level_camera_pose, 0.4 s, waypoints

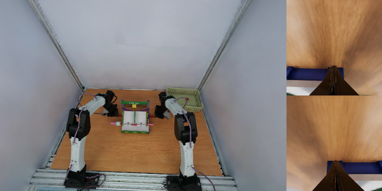R 100 856 480, -35 94 2, -5 0 -100, 0. L -208 859 488, 34 94 -4, 6 2 100, 0. Camera 895, 0 77 63, 100 0 0
R525714370465594502495500400000 L448715372534594496506502600000

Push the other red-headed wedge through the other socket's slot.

R526714370464593502494500400042 L447714373535593497507501600042
